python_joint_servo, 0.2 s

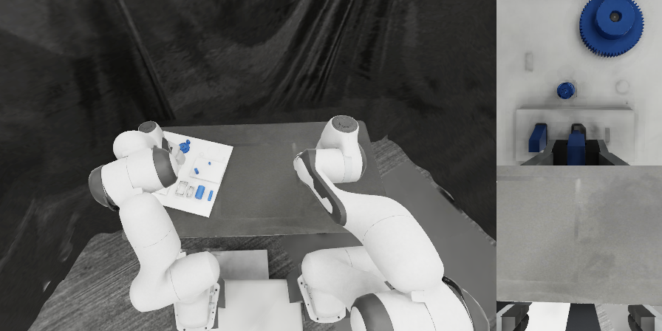R joints 1 -39 0 -158 1 120 46, 334 -243 317, 2 1 -100, -1 -100 -1, 78. L joints 17 34 -2 -118 2 152 77, 568 391 46, 0 0 -100, -33 -95 0, 11. Camera -95 38 1197, 47 -3 -88, -7 -100 -1
right.servo_j([0.013, -0.674, 0.003, -2.751, 0.017, 2.093, 0.802])
right.gripper.move(0.078)
left.servo_j([0.289, 0.597, -0.036, -2.064, 0.036, 2.659, 1.338])
left.gripper.move(0.011)

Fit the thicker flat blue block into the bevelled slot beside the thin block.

left.servo_j([0.281, 0.597, -0.032, -2.065, 0.036, 2.660, 1.335])
left.gripper.move(0.000)
